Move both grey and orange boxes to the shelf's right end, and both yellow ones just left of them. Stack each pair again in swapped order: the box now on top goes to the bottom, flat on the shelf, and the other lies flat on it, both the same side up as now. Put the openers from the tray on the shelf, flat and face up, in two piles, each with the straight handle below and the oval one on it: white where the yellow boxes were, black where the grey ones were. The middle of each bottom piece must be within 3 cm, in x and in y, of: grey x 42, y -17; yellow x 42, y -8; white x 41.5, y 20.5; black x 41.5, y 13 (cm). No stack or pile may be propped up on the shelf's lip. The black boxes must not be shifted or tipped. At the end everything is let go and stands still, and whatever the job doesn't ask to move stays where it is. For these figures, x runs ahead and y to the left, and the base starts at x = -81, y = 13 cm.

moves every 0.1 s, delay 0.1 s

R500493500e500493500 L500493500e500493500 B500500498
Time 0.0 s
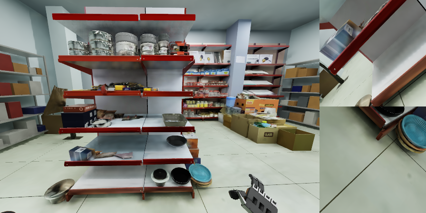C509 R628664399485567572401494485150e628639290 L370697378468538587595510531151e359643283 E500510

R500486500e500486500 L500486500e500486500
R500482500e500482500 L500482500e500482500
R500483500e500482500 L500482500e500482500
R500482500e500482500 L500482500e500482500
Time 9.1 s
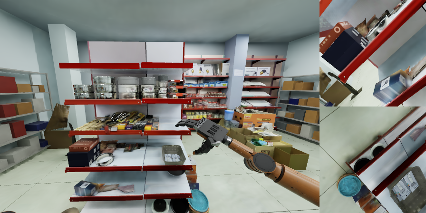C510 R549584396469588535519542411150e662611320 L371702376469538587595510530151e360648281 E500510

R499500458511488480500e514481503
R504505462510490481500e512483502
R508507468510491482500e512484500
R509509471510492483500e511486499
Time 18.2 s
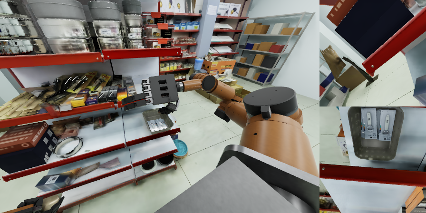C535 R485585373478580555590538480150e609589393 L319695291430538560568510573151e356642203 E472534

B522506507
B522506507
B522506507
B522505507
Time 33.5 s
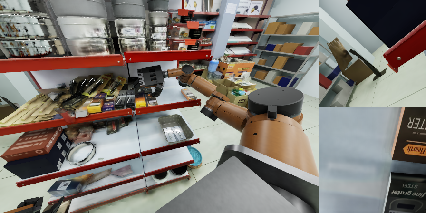C534 R476586421490591541591525468083e591586395 L322692292430538560568510573151e358639204 E472534

hold
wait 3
R500502501
R500504502500500499500
R501506502500500498500
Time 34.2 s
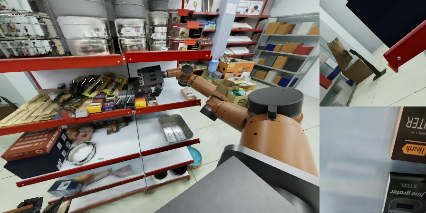C534 R476587421490590541591525468083e591586395 L322692292430538560568510573151e358639204 E472534

R501506503500500497500
R500506502
R500506500
R506505502
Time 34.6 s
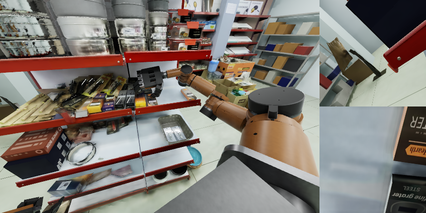C534 R476589422493591541592522468083e591585395 L322692292430538560568510573151e358639204 E472534

R512502504
R516501506
R518501507
R516501506
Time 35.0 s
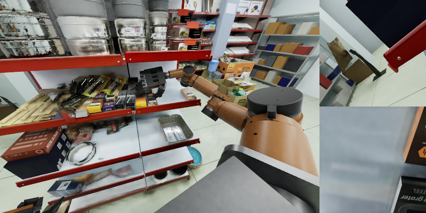C534 R481590423493591541592522468084e594586395 L322692292430538560568510573151e358639204 E472534

R514500506
R508500503
R502501501
hold
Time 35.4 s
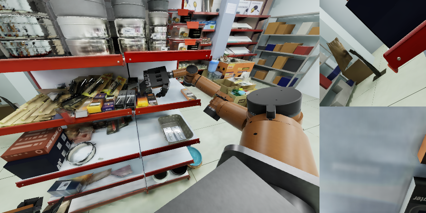C534 R486590425493591541592522468083e597586395 L322692292430538560568510573151e358639204 E472534

hold
R500495500500500501500
R500490500500500502500
R495494498
R490499496
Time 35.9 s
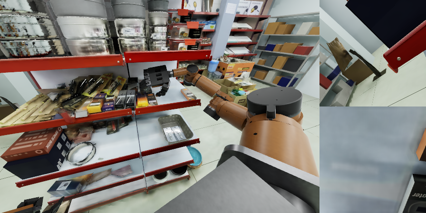C534 R485588425491591541592523468083e597586395 L322692292430538560568510573151e358639204 E472534

R483500493
R477500491
R483502493
R492504496501500498500
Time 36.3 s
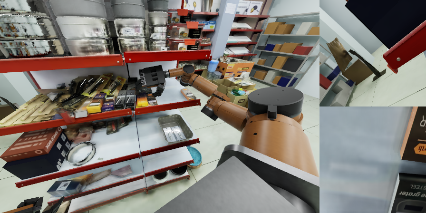C534 R478587422491591541592524468083e593586395 L322692292430538560568510573151e358639204 E472534

R497507498
R499507500
R504505502
R509501503
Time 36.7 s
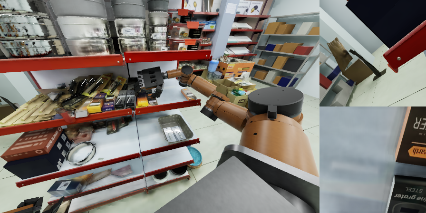C534 R477590422493590542592522468083e592586395 L322692292430538560568510573151e358639204 E472534

R514501505
R516501506
R514500506
R512500505
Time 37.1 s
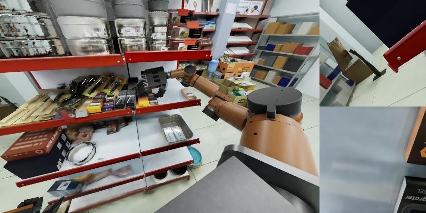C534 R483590424493590542592522468083e595586395 L322692292430538560568510573151e358639204 E472534

R506501503
Re497504499
hold
hold
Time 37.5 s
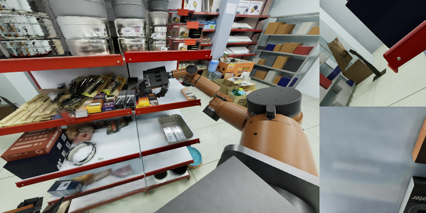C534 R485590425493590542592522468083e597587395 L322692292430538560568510573151e358639204 E472534

hold
hold
R501498500499500501500
R501496500499500503500
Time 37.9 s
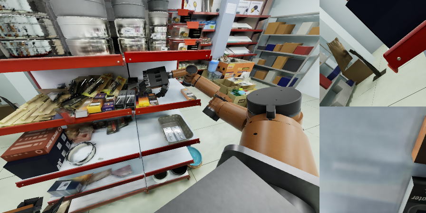C534 R485590425493591542592522468083e596587395 L322692292430538560568510573151e358639204 E472534

R500496500500500503500
R500497499500500503500
R496498498
R492499496500500500500
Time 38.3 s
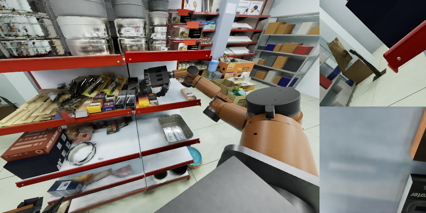C534 R485588425489590541591526468083e597589394 L322692292430538560568510573151e358639204 E472534

R487499494500500498500
R483498493
R488500495501499498500
R494504497500499497500
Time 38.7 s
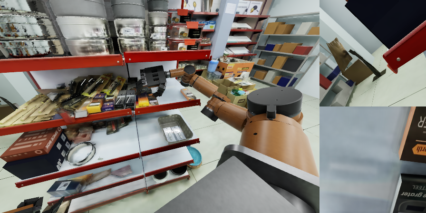C534 R480587423490591541591525468083e593587395 L322692292430538560568510573151e358639204 E472534

R497506499
R499507500
R505505502
R510501504
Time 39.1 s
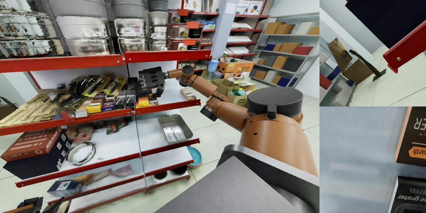C534 R479590422492591541592522468083e592587395 L322692292430538560568510573151e358639204 E472534

R512500505
R512500504
R507501502
R502501501
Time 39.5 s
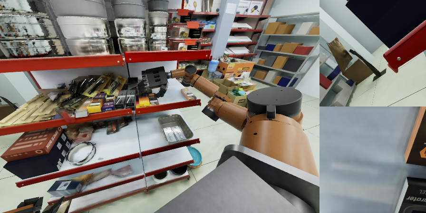C534 R483590424492591541592522468083e595587395 L322692292430538560568510573151e358639204 E472534

hold
hold
R500497500500500501500
R500495500500500502500
R494496498
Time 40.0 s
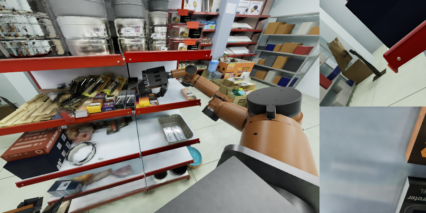C534 R484589424491591541592523468083e595587395 L322692292430538560568510573151e358639204 E472534

R489497495
R489500495500500499500
R491503497501500498500
R495505499
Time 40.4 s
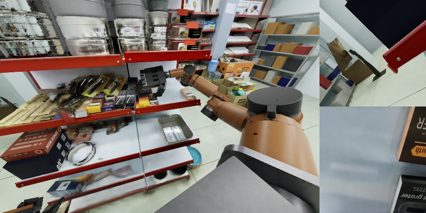C534 R480588422492591541592523468083e593587395 L322692292430538560568510573151e358639204 E472534

R499507499
R504505501
R507501502
R508500503
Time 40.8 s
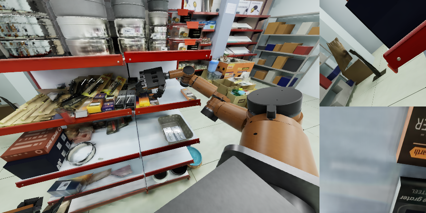C534 R480590422492590542592523468083e593587395 L322692292430538560568510573151e358639204 E472534

R509501504
R505501502
hold
hold
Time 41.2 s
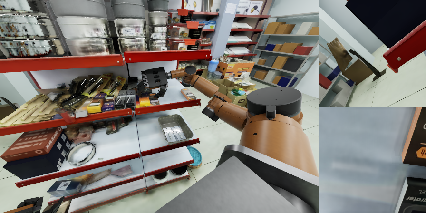C534 R483590423492590542592522468083e595587395 L322692292430538560568510573151e358639204 E472534

hold
R500497500
R500494500
R497495500
R493497500501500501500
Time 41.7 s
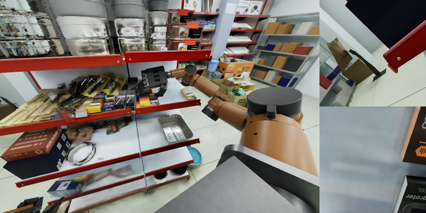C534 R483589423492591542592522468083e595587395 L322692292430538560568510573151e358639204 E472534

R487496498501499503500
R482494497502498503500
R485495498502498502500
R490496498
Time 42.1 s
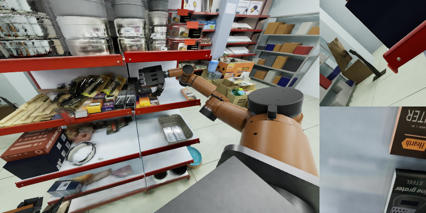C534 R477587423489589544592526471083e591587395 L322692292430538560568510573151e358639204 E472534

R495498499
hold
hold
hold
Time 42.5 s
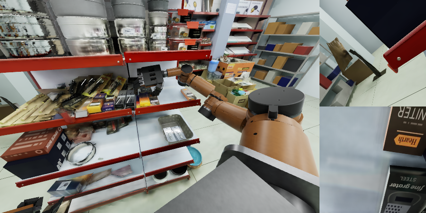C534 R475586423488589544592527471083e589586395 L322692292430538560568510573151e358639204 E472534

R500504498
R500507497500500498500
R500510498500500497500
R500511499501500497500
R500511500
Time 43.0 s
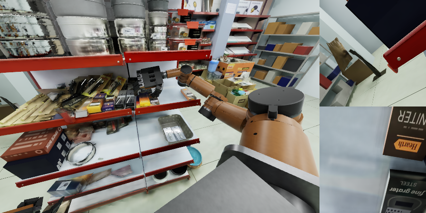C534 R475588422490589544593525471083e589586395 L322692292430538560568510573151e358639204 E472534

R499509500500500498500
R500505500
hold
R500500500500500500483
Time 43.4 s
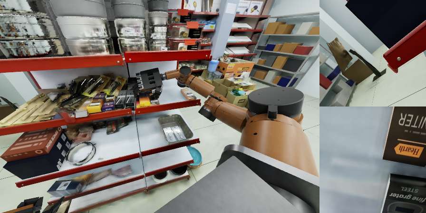C534 R475592422493589545593522471083e588587395 L322692292430538560568510573151e358639204 E471534

R500500500500500500483
hold
hold
hold
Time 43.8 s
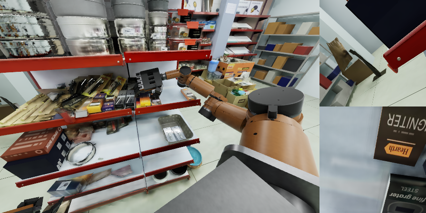C534 R475592422493589545593522471068e588587395 L322692292430538560568510573151e358639204 E471534

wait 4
R500495500500500501500
R500490500500500503500
R500488500500500504500
R501488500499500504500
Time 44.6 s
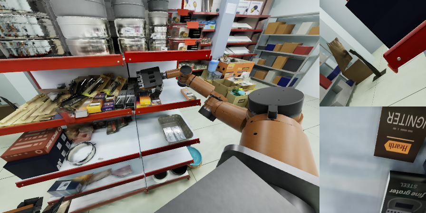C534 R475589422490589545593525471067e589586395 L322692292430538560568510573151e358639204 E471534

R501493500
hold
hold
hold
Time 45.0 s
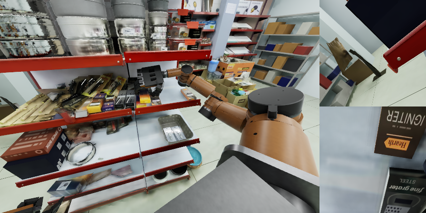C534 R475586422488589544592527471067e589587395 L322692292430538560568510573151e358639204 E471534

R505501502
R511502504
R525504509500500499500
R537506513
R550507518501500498500
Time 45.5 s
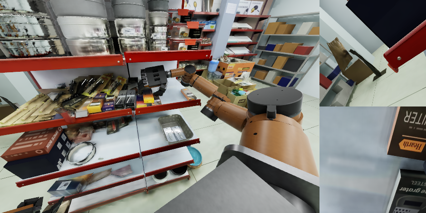C534 R483587424488589544592526471067e595587395 L322692292430538560568510573151e358639204 E472534

R558508521
R561507523500501498500
R562508522
R559508522
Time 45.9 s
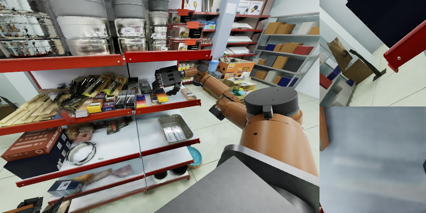C534 R508590433491589545593524472067e610587394 L322692292430538560568510573151e358639204 E472534

R557508521499501498500
R546506517
R535504513
R521509507
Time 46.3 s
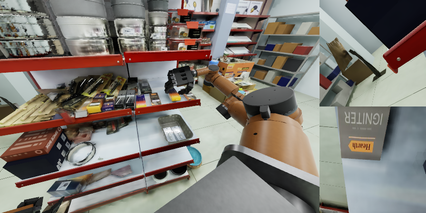C534 R528593440492589544593522471067e620586392 L322692292430538560568510573151e358639204 E472534

R510513504
R504513501
R501510500
R500506500
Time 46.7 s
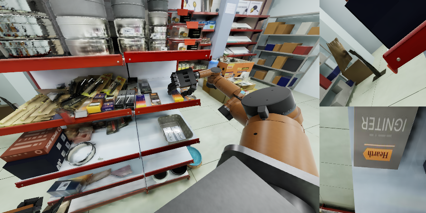C534 R534597442493589544593522471067e623587391 L322692292430538560568510573151e358639204 E472534

R500502500
R500501500500499499517
R500501500500499499517
R499500500500500500505
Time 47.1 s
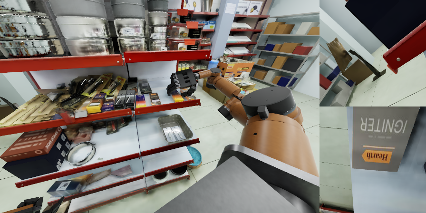C534 R534598442493589544593522472081e622587391 L322692292430538560568510573151e358639204 E472534

hold
hold
hold
hold
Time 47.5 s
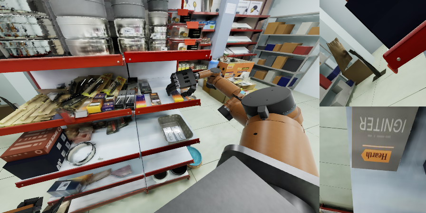C534 R533598442493589544593522471084e622587391 L322692292430538560568510573151e358639204 E472534

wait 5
R500493500
R500486500
R500484500
R500484500
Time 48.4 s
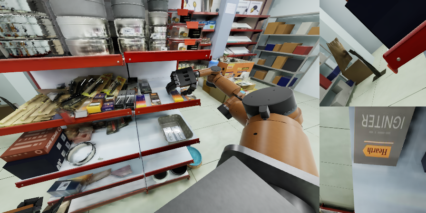C534 R533595442493590544593521472084e622585392 L322692292430538560568510573151e358639204 E472534

R494491498
R487498496
R470500489501501500500
R456500483
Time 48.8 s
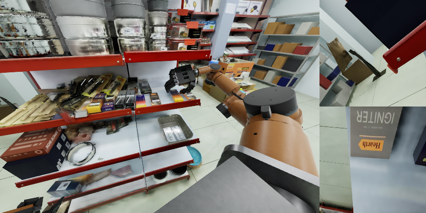C534 R529591441493589544593522471084e619584393 L322692292430538560568510573151e358639204 E472534

R444501477500501500500
R437501475
R445500478501500499500
R455500482500501499500
